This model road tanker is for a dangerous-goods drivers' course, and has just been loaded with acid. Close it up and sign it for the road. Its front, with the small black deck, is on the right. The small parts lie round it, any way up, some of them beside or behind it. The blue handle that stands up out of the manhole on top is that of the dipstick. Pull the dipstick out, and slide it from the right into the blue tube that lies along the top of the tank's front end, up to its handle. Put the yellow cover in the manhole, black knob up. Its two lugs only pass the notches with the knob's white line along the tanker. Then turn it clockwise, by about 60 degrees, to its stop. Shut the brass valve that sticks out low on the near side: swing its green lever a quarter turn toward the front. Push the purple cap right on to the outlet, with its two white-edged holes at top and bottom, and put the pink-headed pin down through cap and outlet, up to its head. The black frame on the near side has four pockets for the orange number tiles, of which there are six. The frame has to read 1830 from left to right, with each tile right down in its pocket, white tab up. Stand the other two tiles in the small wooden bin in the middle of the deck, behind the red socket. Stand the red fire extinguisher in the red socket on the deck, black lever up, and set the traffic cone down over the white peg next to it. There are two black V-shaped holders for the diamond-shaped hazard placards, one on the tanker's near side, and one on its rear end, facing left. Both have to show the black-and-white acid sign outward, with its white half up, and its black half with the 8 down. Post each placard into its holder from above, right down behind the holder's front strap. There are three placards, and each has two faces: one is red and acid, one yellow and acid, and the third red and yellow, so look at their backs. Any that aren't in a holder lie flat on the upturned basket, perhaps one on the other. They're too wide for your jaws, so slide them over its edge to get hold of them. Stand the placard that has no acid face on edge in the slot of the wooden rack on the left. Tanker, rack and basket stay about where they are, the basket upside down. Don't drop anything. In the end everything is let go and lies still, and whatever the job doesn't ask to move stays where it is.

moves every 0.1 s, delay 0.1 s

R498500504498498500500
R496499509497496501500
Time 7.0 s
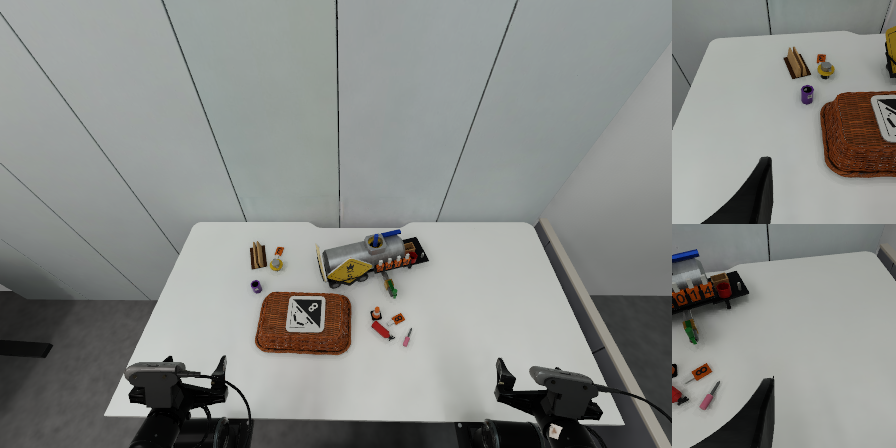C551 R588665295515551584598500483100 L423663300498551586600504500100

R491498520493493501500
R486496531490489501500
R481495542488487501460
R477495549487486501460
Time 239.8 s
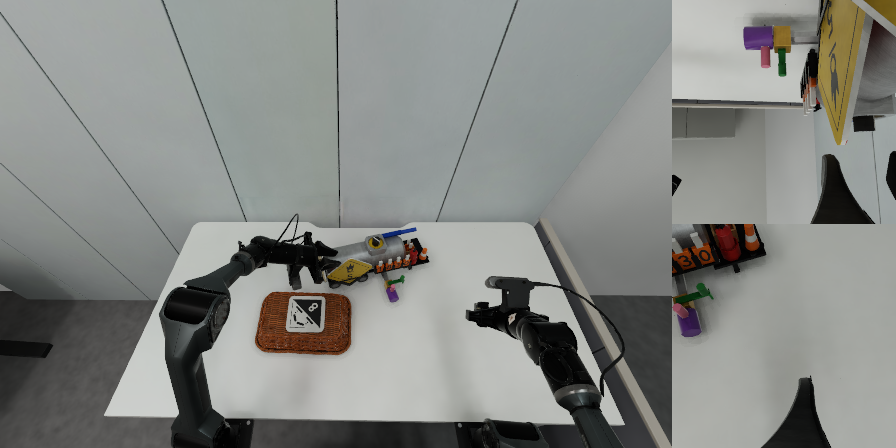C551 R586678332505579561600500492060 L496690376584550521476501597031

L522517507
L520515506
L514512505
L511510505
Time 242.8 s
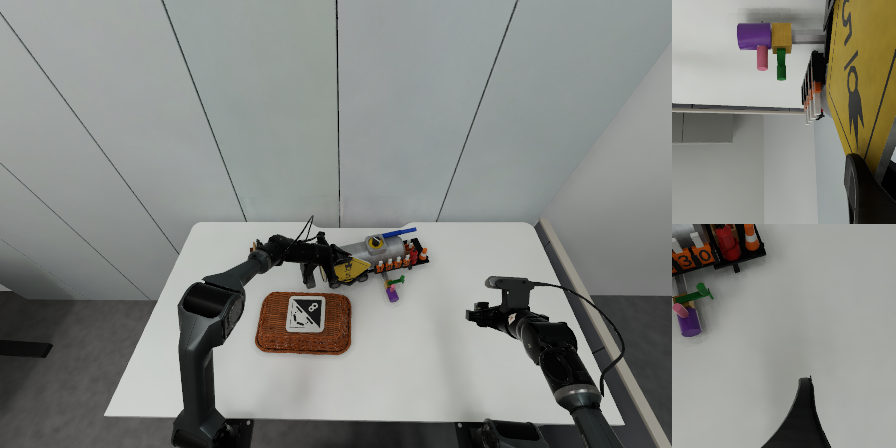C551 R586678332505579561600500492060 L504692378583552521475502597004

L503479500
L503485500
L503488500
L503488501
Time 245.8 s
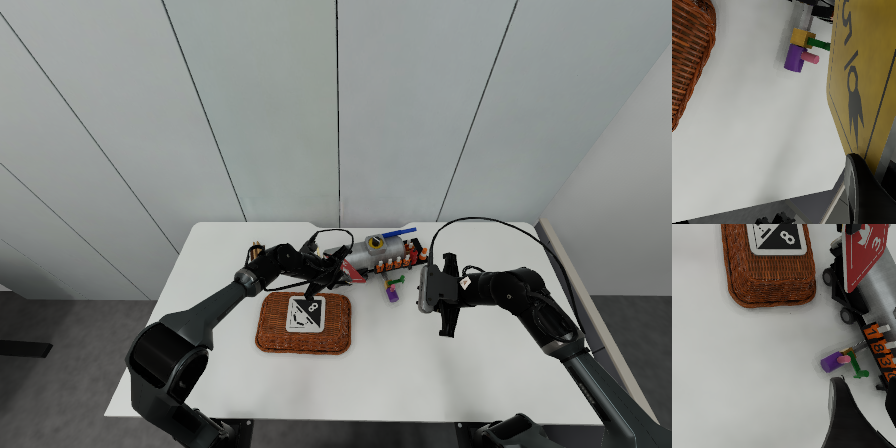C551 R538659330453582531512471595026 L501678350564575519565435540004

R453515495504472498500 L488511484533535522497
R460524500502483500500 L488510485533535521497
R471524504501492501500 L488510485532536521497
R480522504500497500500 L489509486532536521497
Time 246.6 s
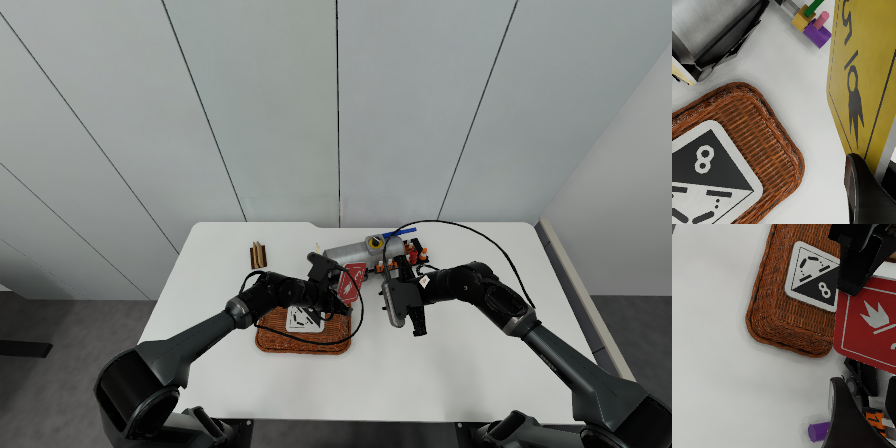C551 R521665331445581521481464591026 L494682338548583528576477439004

R498508497 L491506488530538520497
R498508498 L492506489529538520497
R498507498 L494505490525533517497
R499505499 L495505492522528514497
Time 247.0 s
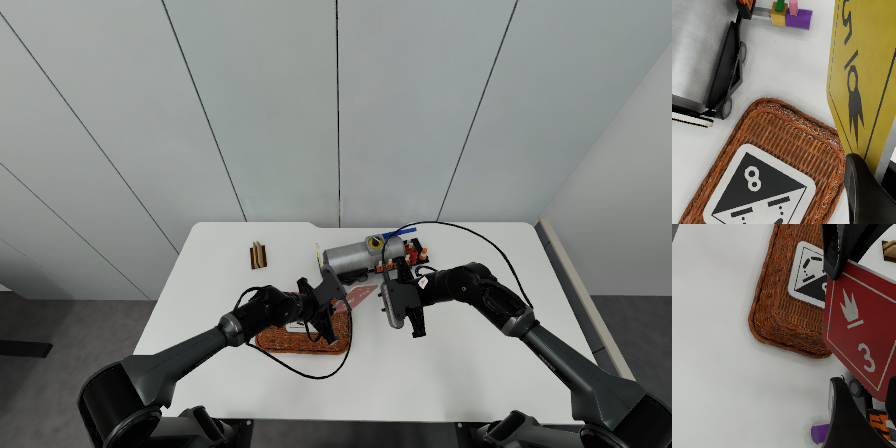C551 R520666330445582519480465592026 L491683334543584534544513411004

R500502500 L496504495516520510497
L497503498512514507497
L499502500507508504497
L500502501504504502497
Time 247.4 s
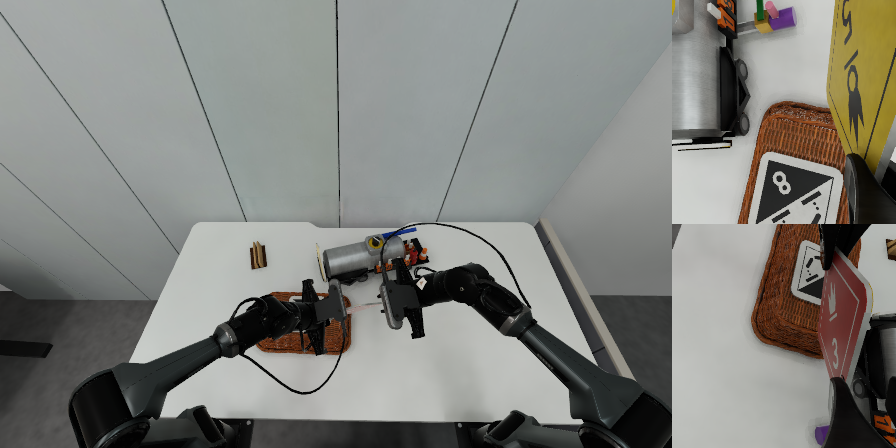C551 R520667330446582519480466592026 L490684331542583537520531407004

L501502502
L500503502
L500503502
L500502502
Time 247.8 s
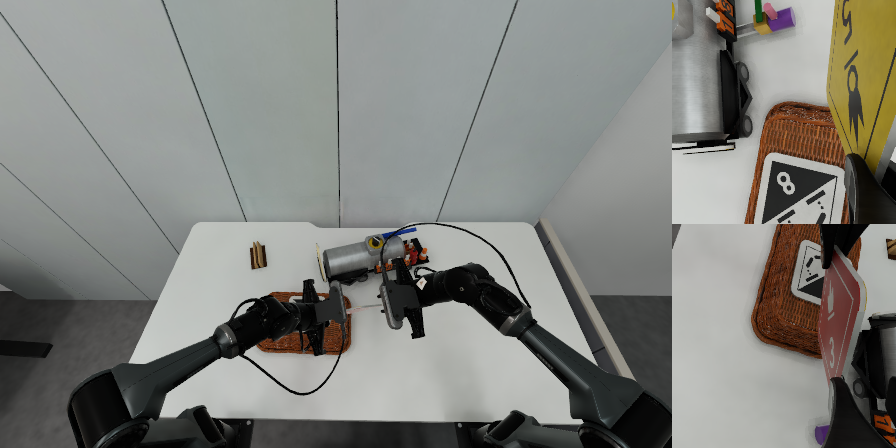C551 R520667330446582519480466592026 L490684331542583537518533407004

L500502501
L500502501
hold
hold
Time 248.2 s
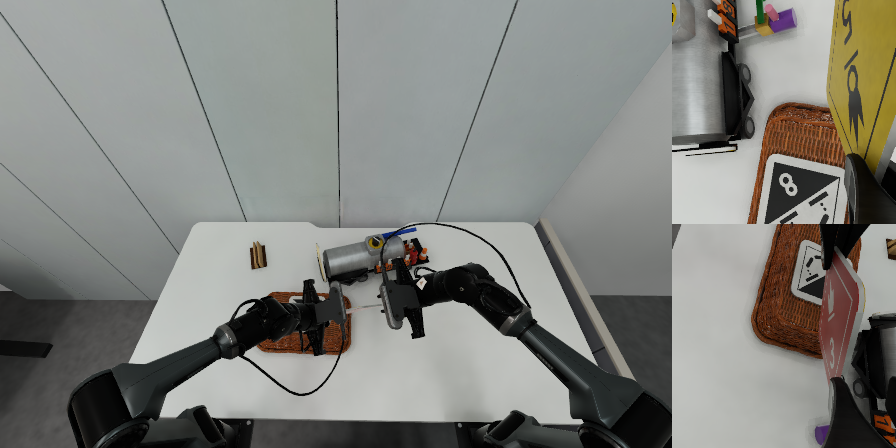C551 R520667330446582519480466592026 L490684332543582538517534408004

hold
R496505501500500502500
R493509502499501504500
R487516503499501504500
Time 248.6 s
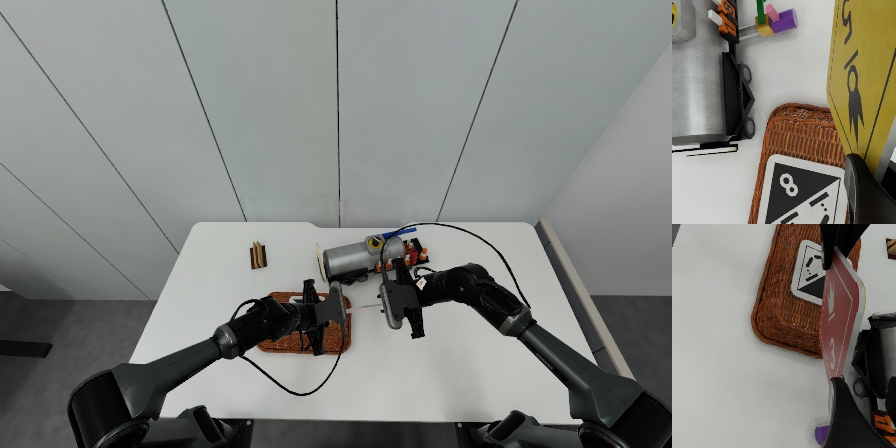C551 R520668330445582519481466592026 L490684332543582538517534408004

R483520504499501504500
R483520505
R484518504
R487514502
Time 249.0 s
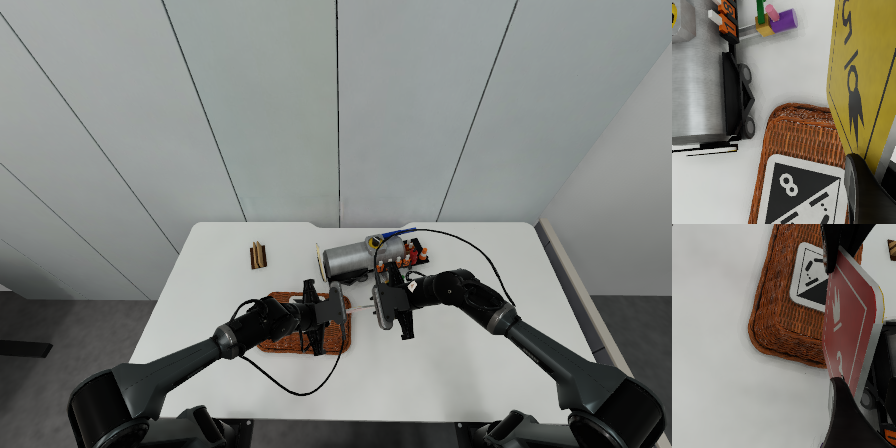C551 R516674332444580519483466593026 L490684332543582538517534408004

R489511501
R493506500
R496503499
R497501499
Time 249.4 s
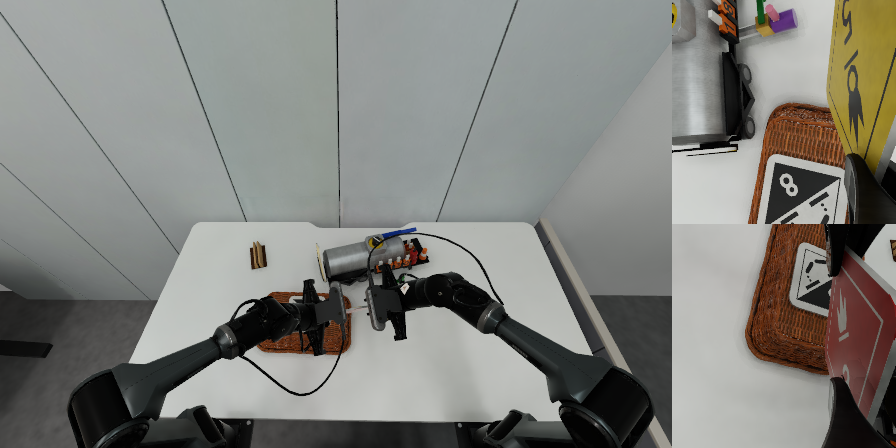C551 R513677333443580519483466593026 L490684332543582538517534408004

R498500498
R498500498
R498500498
R498500499
hold
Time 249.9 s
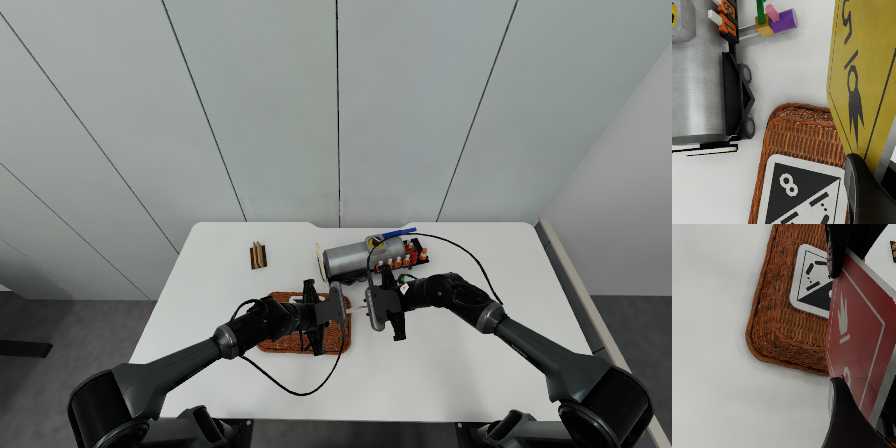C551 R513678333443580519483466593026 L490684332543582538517534408004

R500500499500500500475
R500500500500500500475
R500500500500500500489
hold
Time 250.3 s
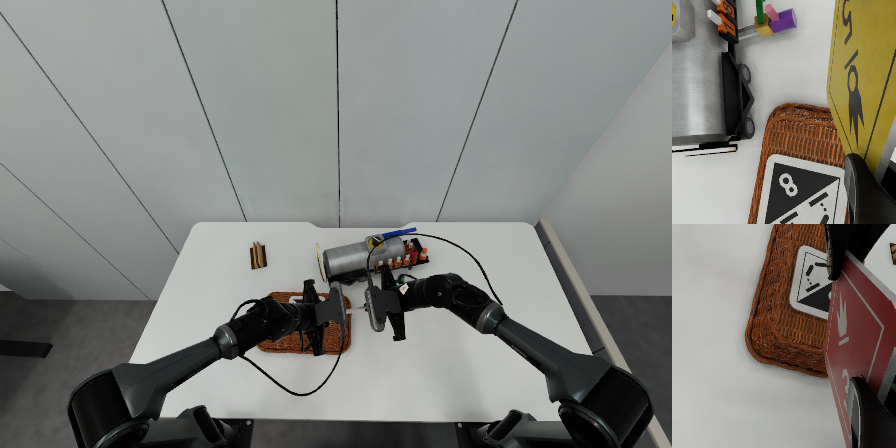C551 R513678332443580519483466592004 L490684332543582538517534408004

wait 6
L500500500500500500514
L500500500500500500509
L500500500500500500506
hold
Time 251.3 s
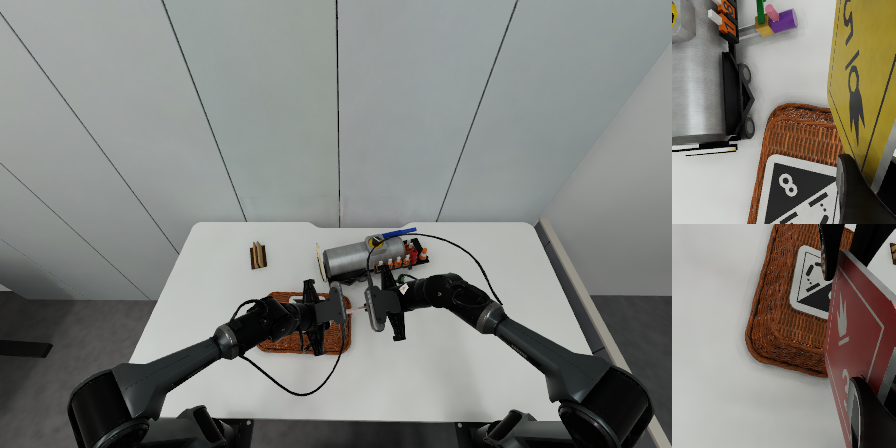C551 R513678332443580519483466592004 L490684332543582538518534408014

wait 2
L497495497
L494489495
L489480490
L485471486
R503501506503503499497 L486471487
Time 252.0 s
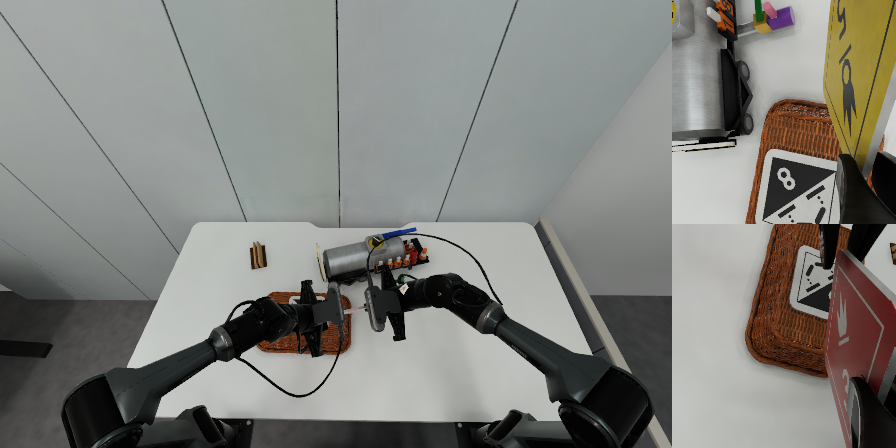C551 R513678332443580519483466592004 L488682330542582538517534407014

R505501513506505499497 L489475489
R511500529515512499497 L493482494498497497500
R515496544524517500497 L496487497496494495500
R517487553532519504497 L496487502491486490511
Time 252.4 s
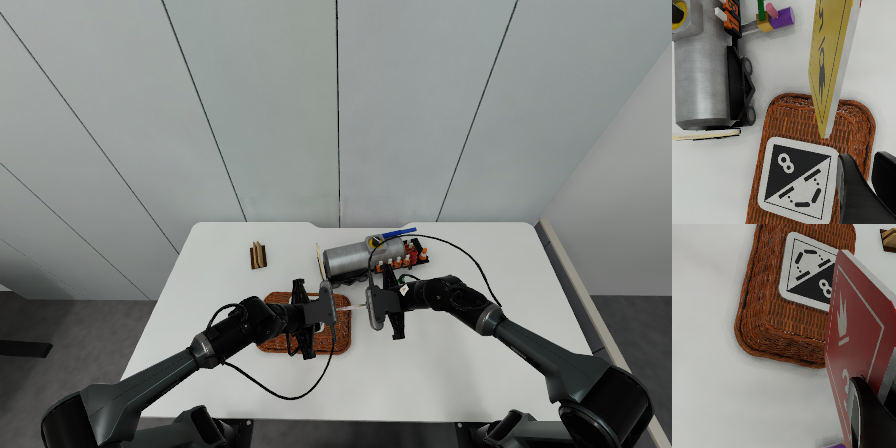C551 R515680337446579528489461591004 L485676327542582538518533407014

R516478557537517508497 L496485504486479486511
R508470550537511514497 L496480506481472481507
R503464544535506518497 L496478506478468478500
R496463532531499522497 L496477507477466476500
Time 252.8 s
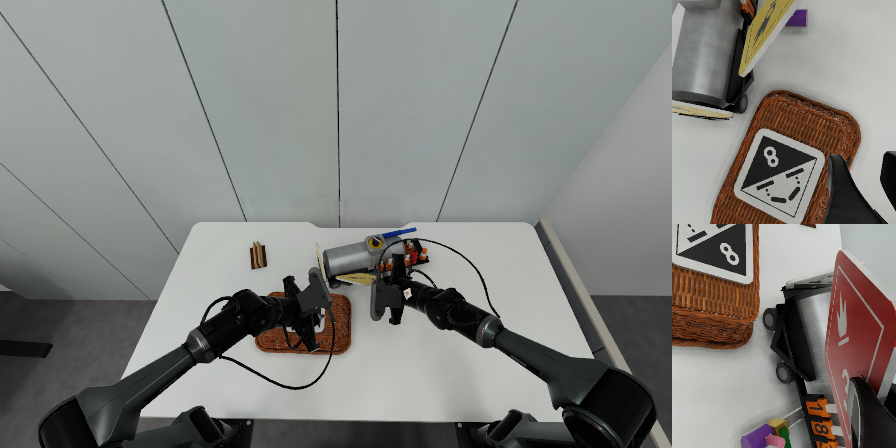C551 R519677352449560562508432573004 L483673330544582536544515411024

R490464522526492524497 L496476507476466475500
R485470509519487522497 L497475507475466474500
R485474502514486521497 L498474507475467474500
R488480497509488516497 L499472507475468473500
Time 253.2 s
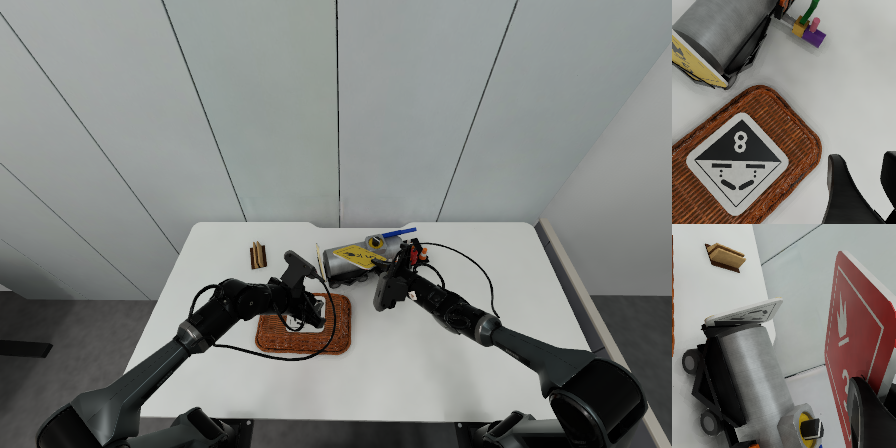C551 R517669360436530570522419554004 L482668333551579534574479436024

R491485496506490512497 L500472508475469473500
R495489497504494507497 L501471508474470472500
R498492498503496504497 L501471509474470471500
R499494499502498502497 L502471511473472471500
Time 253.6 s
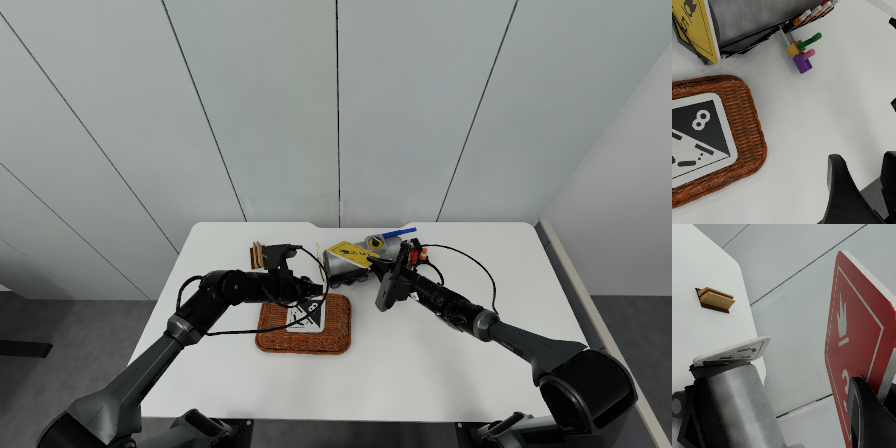C551 R514666359427519566526419553004 L481660337560573533580444477024

R500495499502499502497 L502471512473473470500
R500495499 L504472514473475470500
R500495500 L506473515473476470500
R500495500 L510478516475480472500
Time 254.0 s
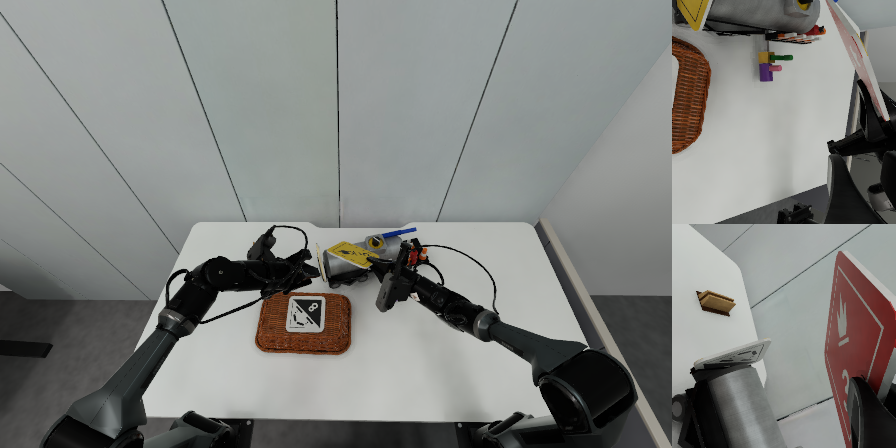C551 R514666359426518565526419553004 L481652342570562535559422522024

R500496500 L513482517478483475500
L520492517485489482500
L526500519491492488500
L524503515496496493500
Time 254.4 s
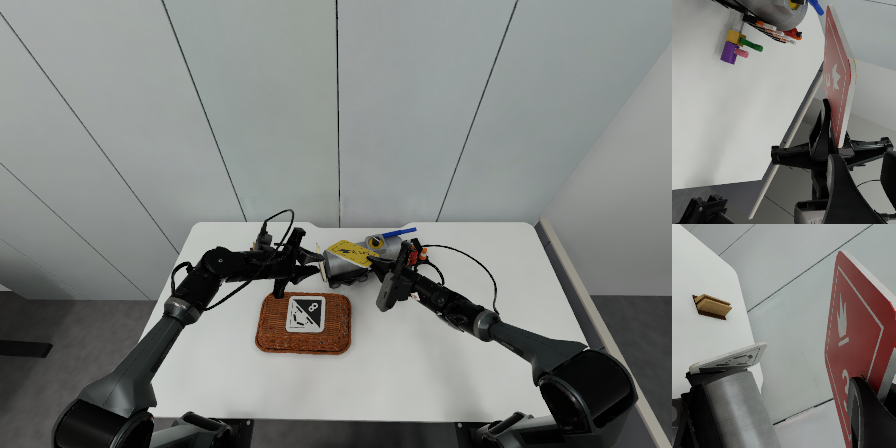C551 R514665359426516565527419552004 L486650347576553536533420549024

L520503510499499496500
L512499505
L508495502
L505493500
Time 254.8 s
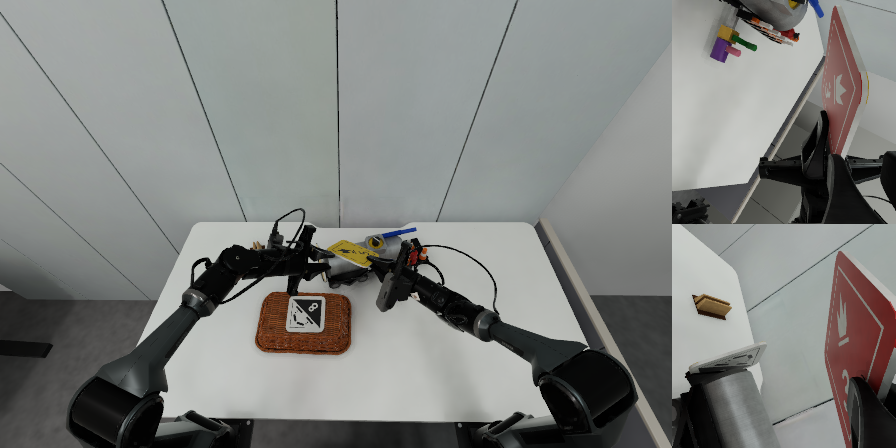C551 R514665359426516565527419552004 L491653351577552537529420553024

L504493499
L503494499
L503494499
L503495499
L502496499
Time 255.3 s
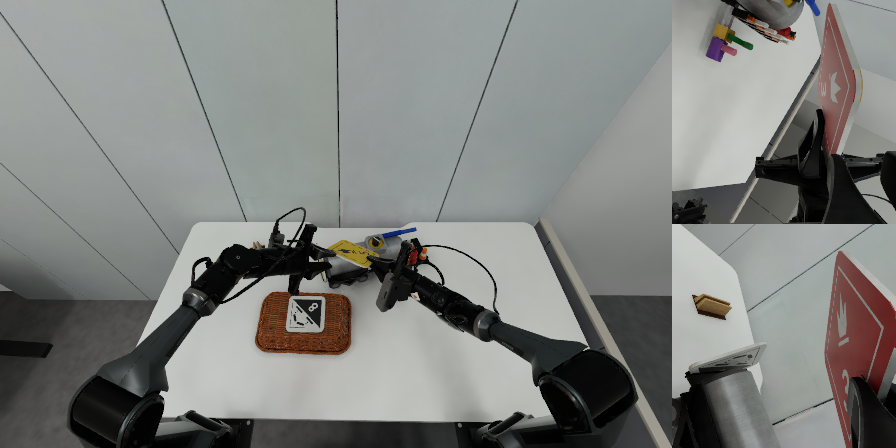C551 R514665359426516565527419552004 L491652351578551537528420552024

L501498499
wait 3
L501501500
L502502501
L504504502
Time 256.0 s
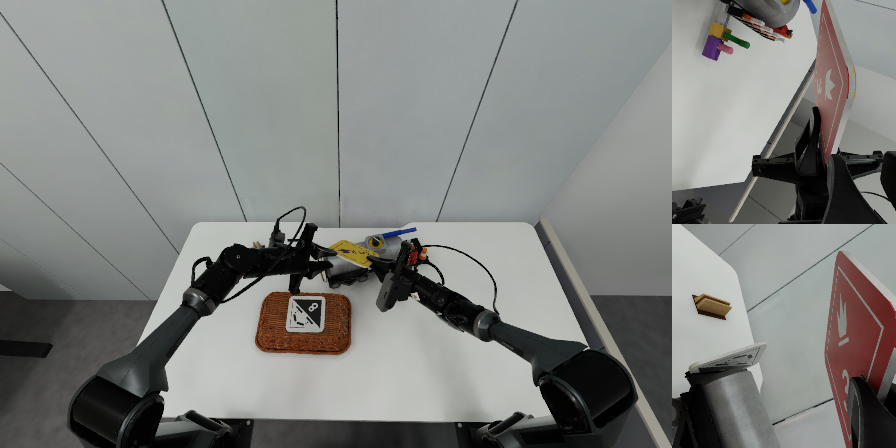C551 R514665359426516565527419552004 L492651351578551537528419552024

L505506503500500499500
L505508505
L505509506
L508512506
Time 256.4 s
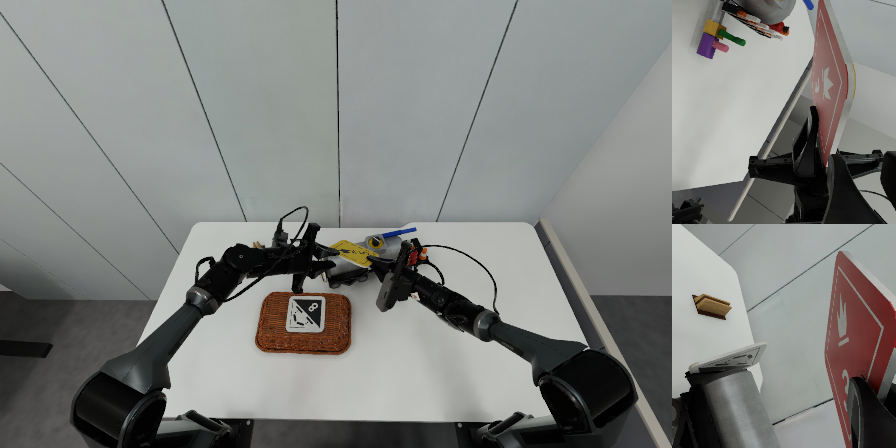C551 R514665359426516565527419552004 L494651352579549536528418550024

L512515507498500500500
L516517509
L518516510
L515512510
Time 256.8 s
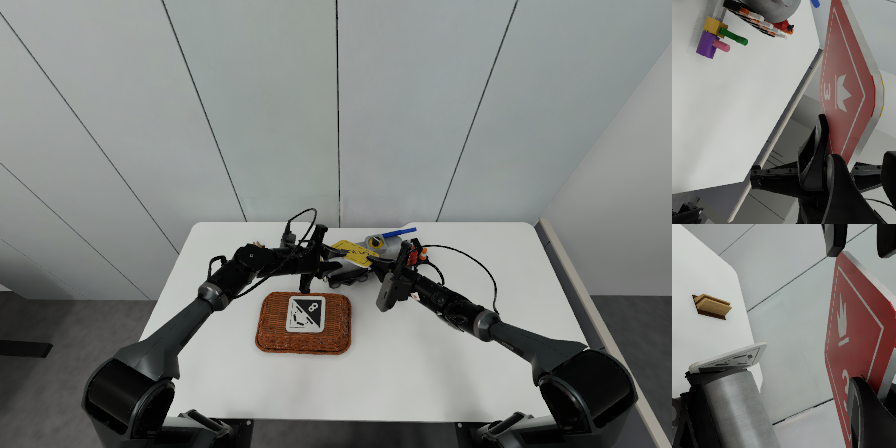C551 R514665359426516565527419552004 L498656353579550535528419552024

L512508508
L507505506
L503503504
L500501503
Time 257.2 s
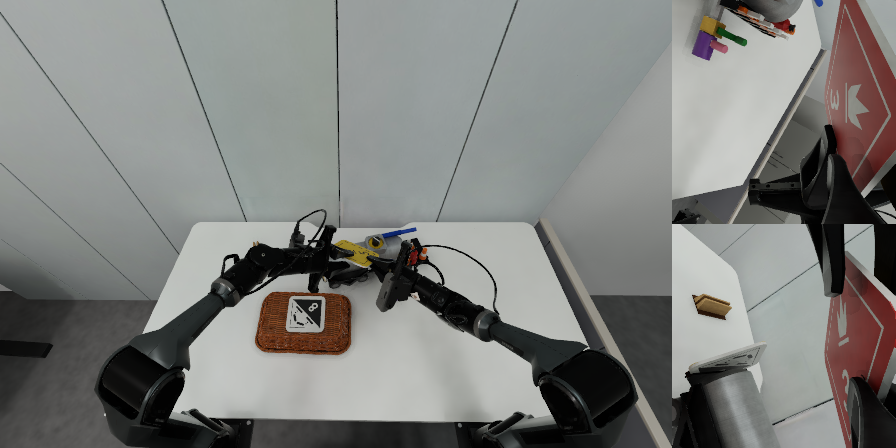C551 R514665359426516565527419552004 L502658355579550535528419552024

L500501502
L500501502
L499501502
L499501502
hold
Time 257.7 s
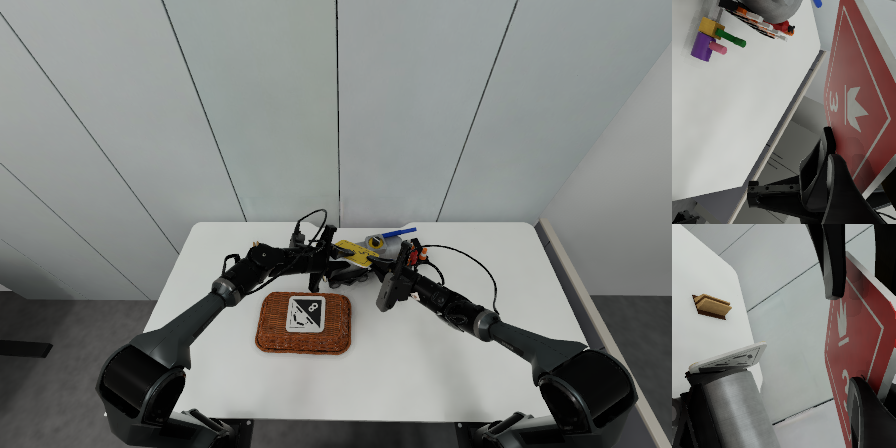C551 R514665359426516565527419552004 L502658355579550535528419552024

L499501501500500500476
L499500501500500500476
L499500500500500500489
L499500500
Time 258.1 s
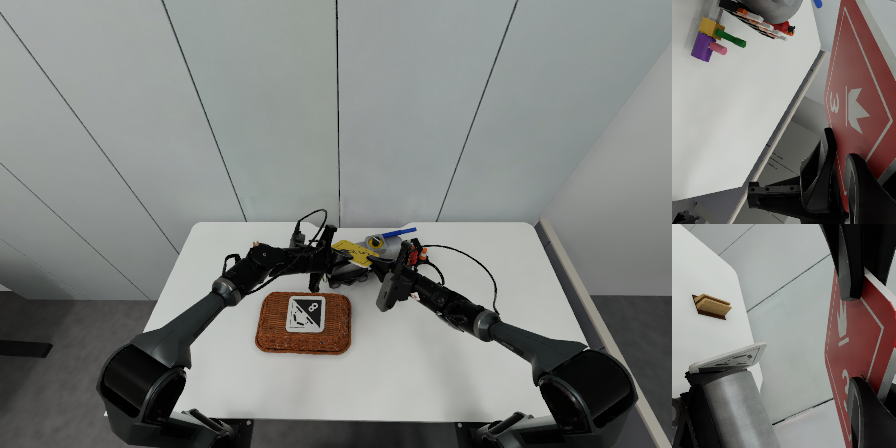C551 R514665359426516565527419552004 L502658356579550535528419552004

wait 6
R500500500500499500514
R500500500500499500509
R500500500500500500506
hold
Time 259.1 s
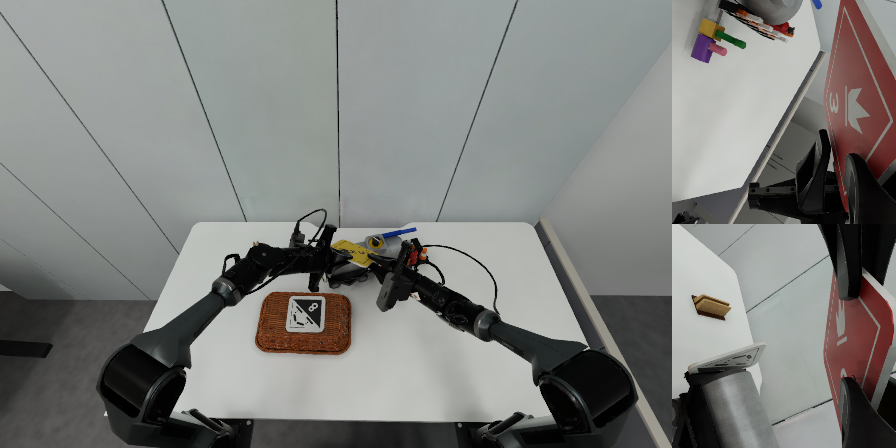C551 R514665359426516565527419551014 L502658356579550536528419552004

hold
hold
R505500496
R511499491
R521498482 L495503505503498502497
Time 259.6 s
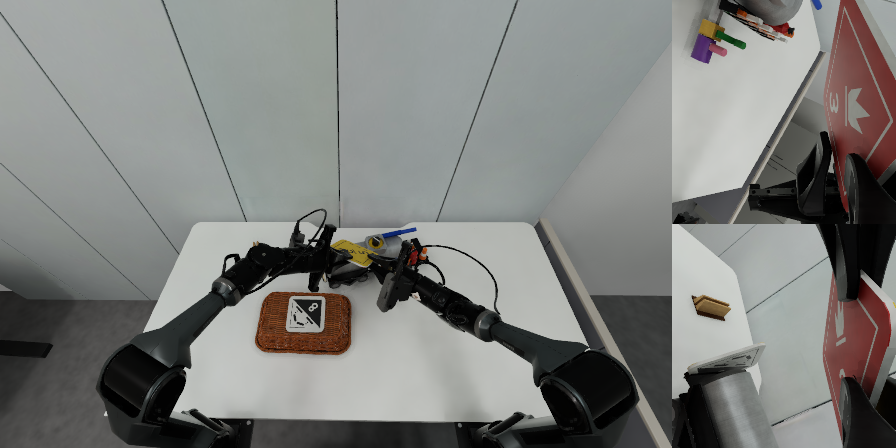C551 R515664358426516565527418551013 L502658356579550536528419552004

R529498475 L489506511506496505497
R542499473496505499500 L473513525512492511497
R552501474493510500500 L459519537517488517497
R567508484485523502540 L443525547522486524497
